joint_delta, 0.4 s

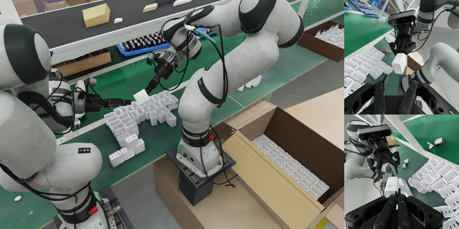R joints 35 -39 -64 -165 20 113 -72, 255 -168 224, -16 85 -50, 64 -29 -71, 3. L joints -25 -14 4 -163 -85 111 104, 246 -74 233, -22 -92 -33, -76 -5 64, 56. Camera -465 197 901, 57 -41 -71, -58 -81 0

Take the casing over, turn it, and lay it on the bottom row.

R591511420534531465415497 L507547529493434414574501
